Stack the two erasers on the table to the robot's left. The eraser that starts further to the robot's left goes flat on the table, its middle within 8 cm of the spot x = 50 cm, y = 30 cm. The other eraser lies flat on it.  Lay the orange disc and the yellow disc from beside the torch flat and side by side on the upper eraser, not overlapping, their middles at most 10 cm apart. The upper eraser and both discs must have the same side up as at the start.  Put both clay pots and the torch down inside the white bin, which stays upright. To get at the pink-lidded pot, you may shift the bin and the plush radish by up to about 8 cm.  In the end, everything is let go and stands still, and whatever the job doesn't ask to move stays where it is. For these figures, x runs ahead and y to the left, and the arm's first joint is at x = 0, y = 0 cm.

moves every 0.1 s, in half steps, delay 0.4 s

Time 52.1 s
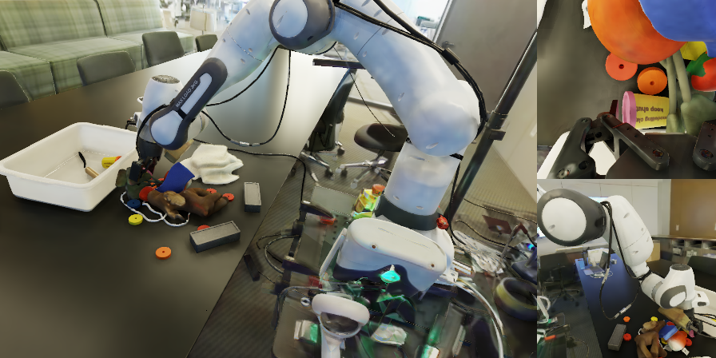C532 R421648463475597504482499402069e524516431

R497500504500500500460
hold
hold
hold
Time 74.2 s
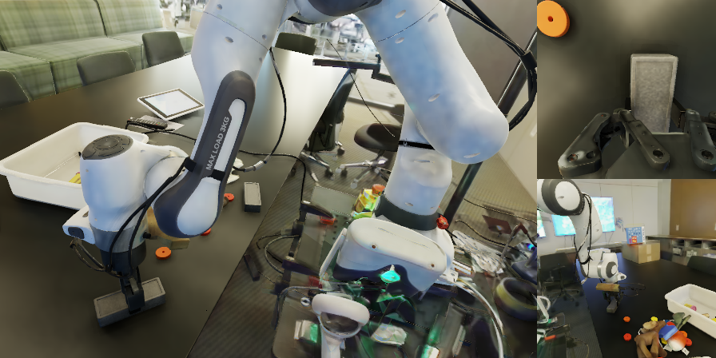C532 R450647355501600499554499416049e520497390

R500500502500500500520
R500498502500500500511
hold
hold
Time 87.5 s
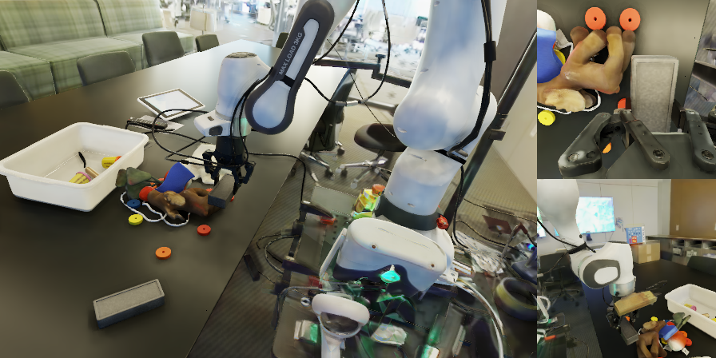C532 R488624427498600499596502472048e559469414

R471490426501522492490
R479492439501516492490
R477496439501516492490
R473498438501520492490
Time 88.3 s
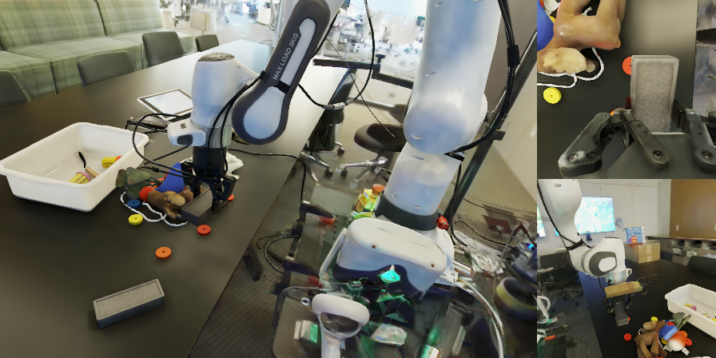C532 R477622406498600499589501454048e553470407

R466498433503522492490
R473498446503516492490
R472498442503516492490
R469498439503518492490
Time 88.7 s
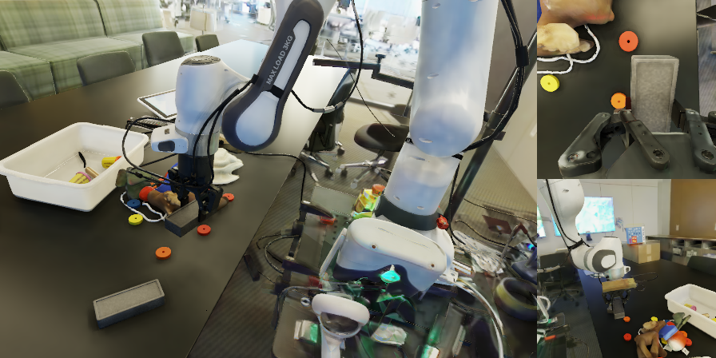C532 R471622395498600498584501445048e549471405

R464496432503522494490
R471496446503516494490
R472498444503516492490
R468500441503518492490
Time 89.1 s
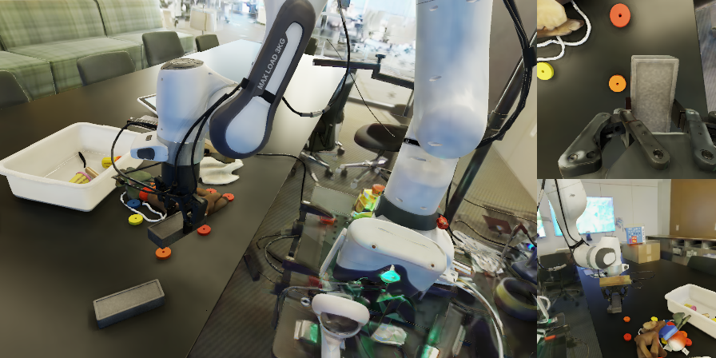C532 R466622385498600498578500437048e545473402

R462502432503522492490
R471502446503516494490
R472512444503516494490
R470522444503518492490
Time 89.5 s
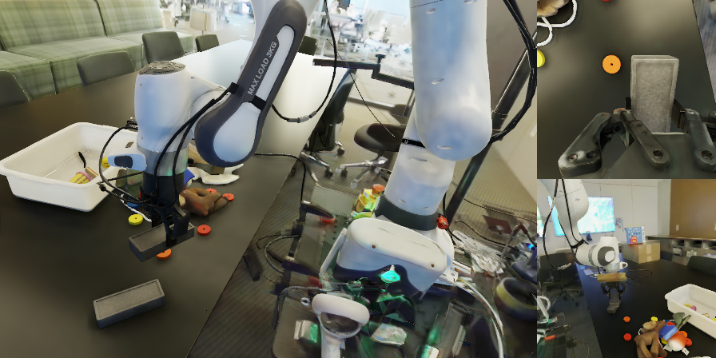C532 R460622375498600498571500430048e541476398

R465530437503522492490
R472524452503516492490
R478536463503514494490
R486542477503512494490
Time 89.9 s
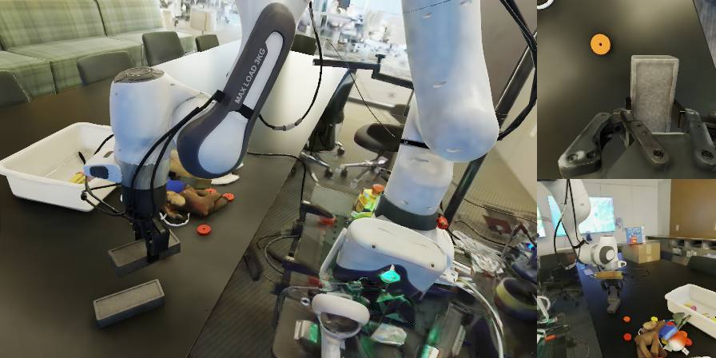C532 R455624365498600498564500423048e536480395

R488546486503512494490
R490538486503510494490
R492532490503506496490
R493526493
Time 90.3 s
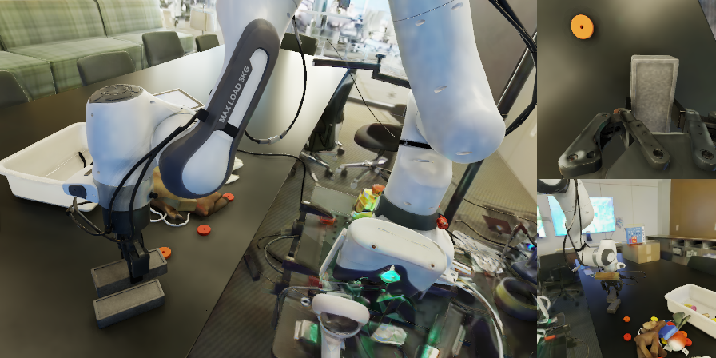C532 R451631357499600498557499418048e529486391

R494520497
R496516497
R496510497
hold
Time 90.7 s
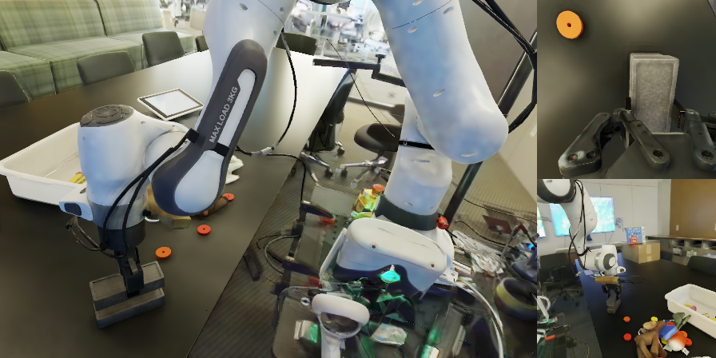C532 R450637356501600499554499416048e526490389

R498496498
R498492498
R500490498
R500490498
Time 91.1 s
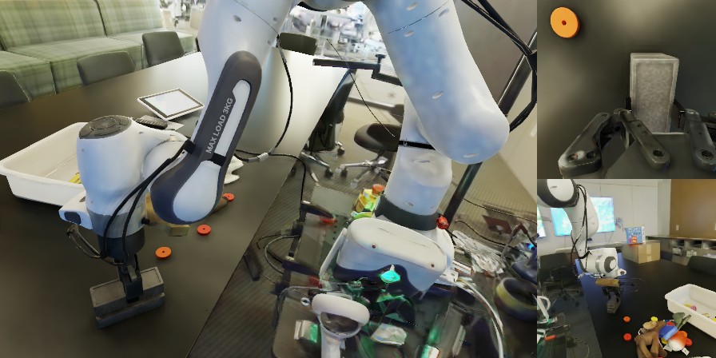C532 R450640356501600499553499415048e524492389

R502492500
R504498503
R506506503
R506512503
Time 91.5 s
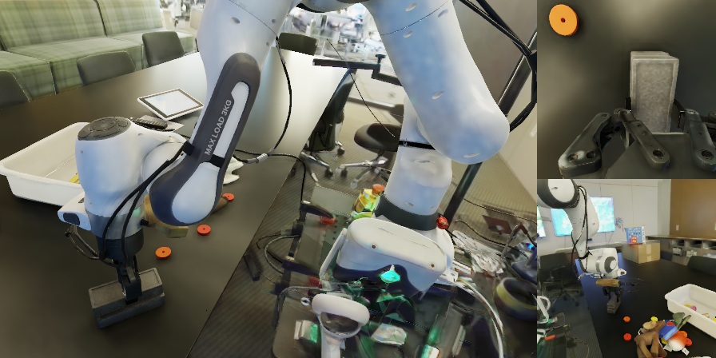C532 R449640355501600499554499416048e524492389

R506512503
R504510501
R504508501500500500528
R502506500500500500528
R502506500500500500528
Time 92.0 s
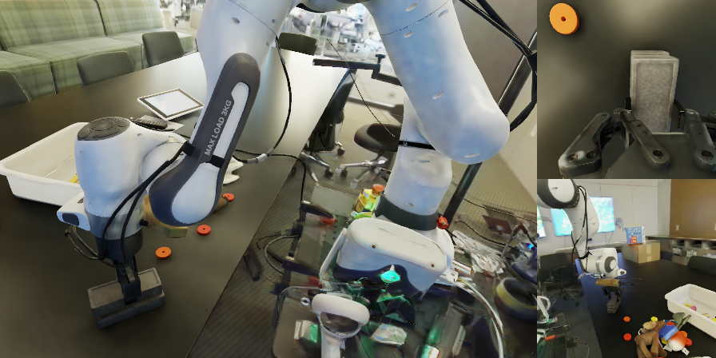C532 R449640355501600500554499416048e524492389

R502506500500500500527
R502506500498500500518
R502506500498500500509
R500504500
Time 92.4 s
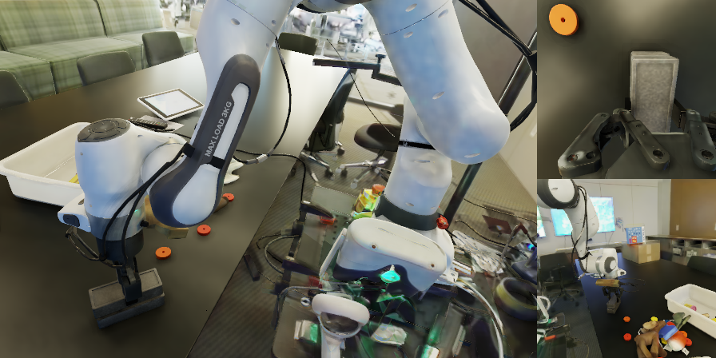C532 R449640355501600500554499416058e524493388

hold
hold
hold
hold
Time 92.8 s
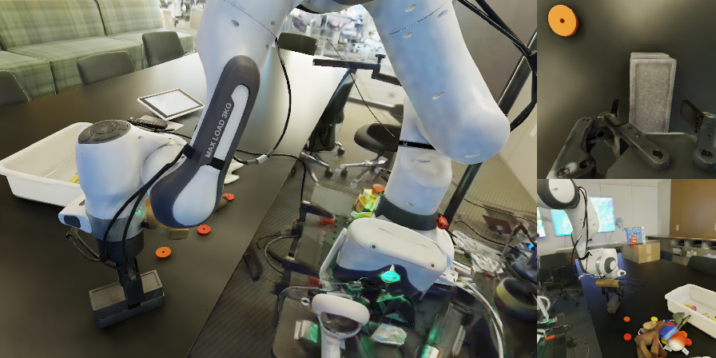C532 R450641355501600500554499416076e523493388

hold
hold
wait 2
R503500496
R503500496
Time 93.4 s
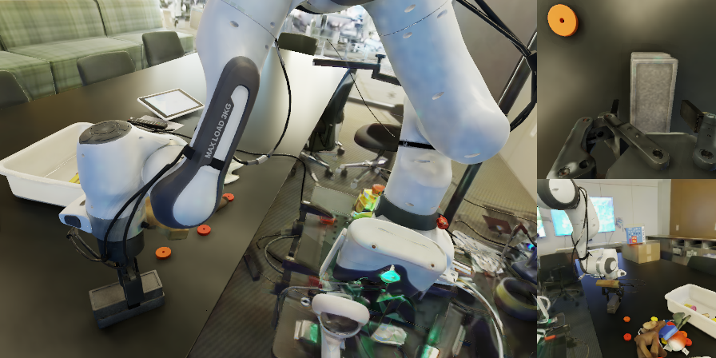C532 R449641356501600499553499415076e523493389

hold
hold
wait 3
R502462502
R501424504
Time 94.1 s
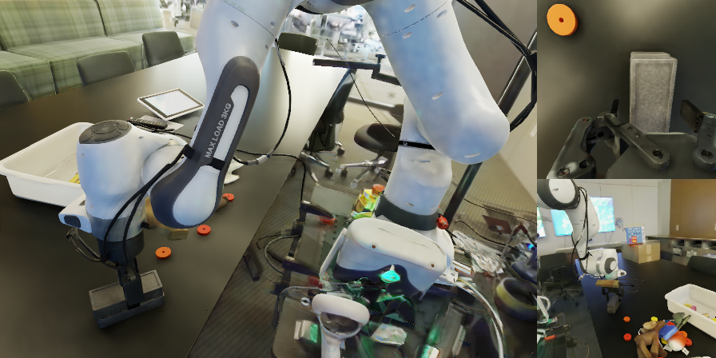C532 R449641355501600499554499416076e524493389

R507400538502496500478
R521384575504492499478
R534406602505490497482
R544432612505488495492
R547458606505488495500
R549478600505488495500
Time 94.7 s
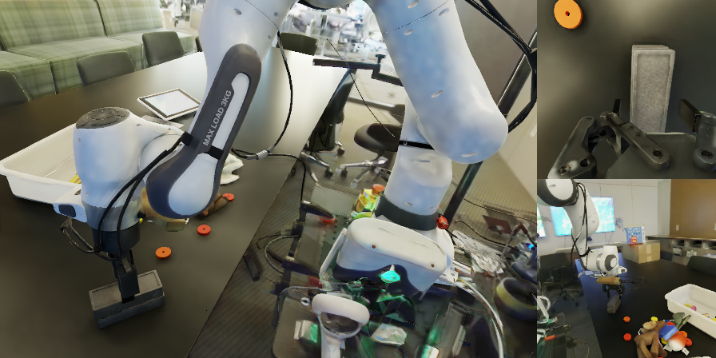C532 R447633357499600497555498417063e527489392

R544486592503488494500
R539488585503490496500
R530488558502494498500
R524492547502494500500
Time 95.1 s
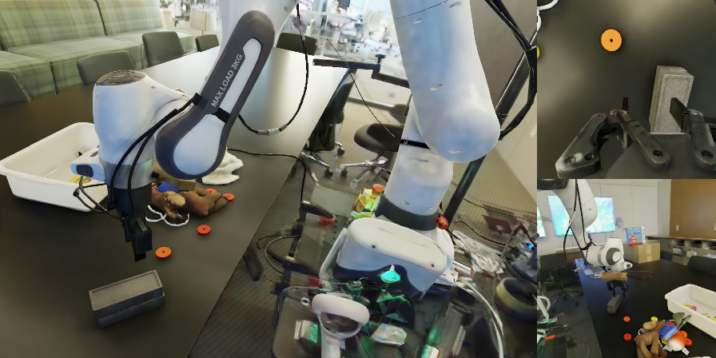C532 R450626374499600499560499420054e533482398

R520496536502494500500
R518498536502494500500
R515498537
R512498535502496500500
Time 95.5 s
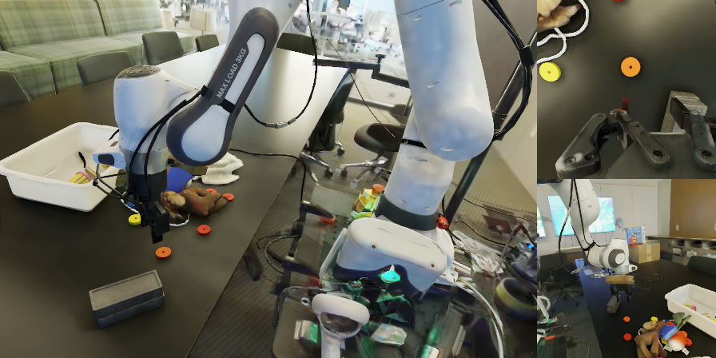C532 R453627385501600499564499423054e535481402

R509502526
R507506520
R505510515502496502500
R504514513
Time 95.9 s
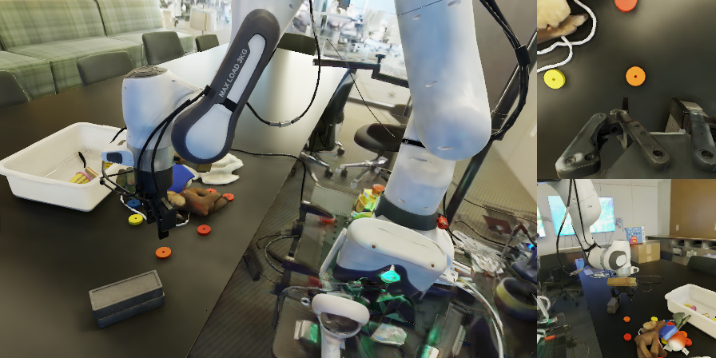C532 R455628390502600499566498425054e536481404

R504518513
R504514513
R502508511
R501504508
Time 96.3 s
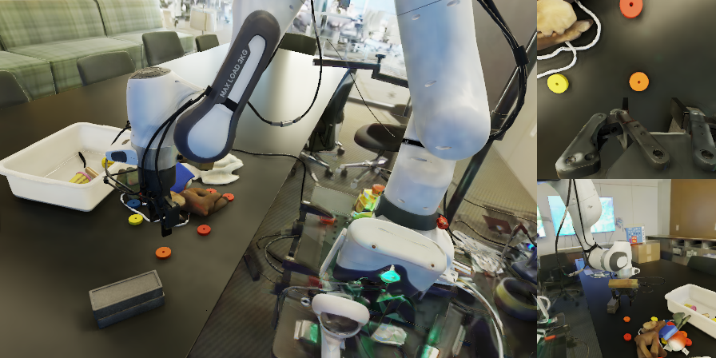C532 R456629391501600498567498426054e536481405

R501500508
R501500508
R501500506
R501500504
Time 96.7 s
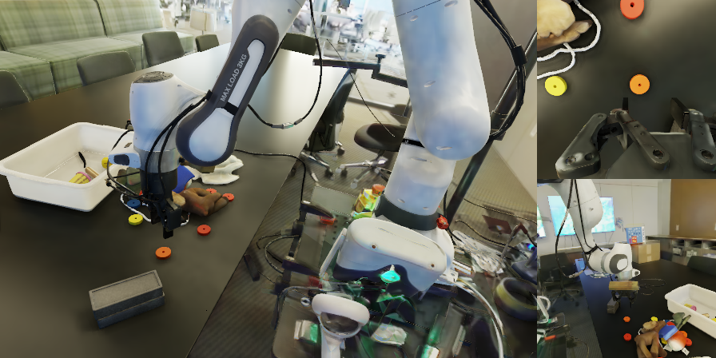C532 R456631392501600498567498426054e535482405

hold
hold
hold
hold
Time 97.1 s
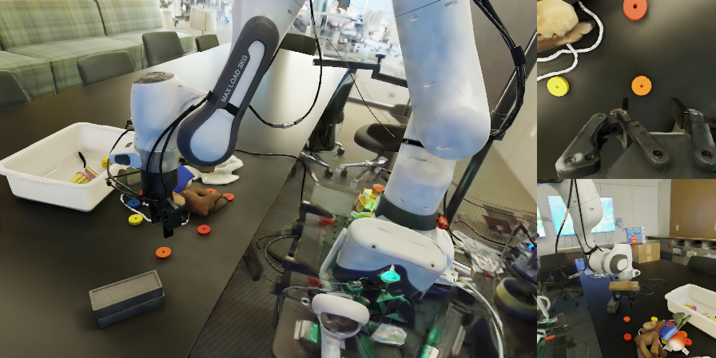C532 R456631393501600499567499426054e535482405

hold
hold
hold
hold
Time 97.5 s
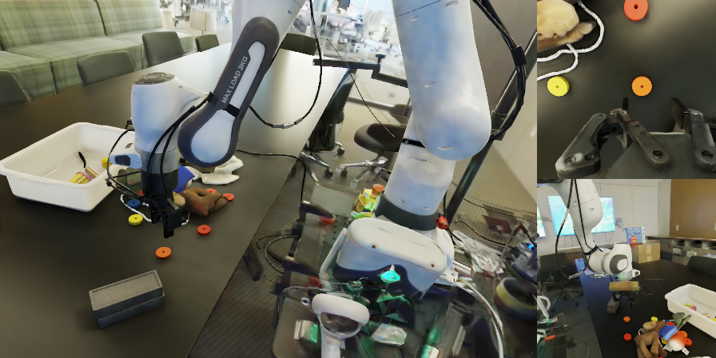C532 R456631393501600499568499427054e535482405

hold
hold
hold
hold
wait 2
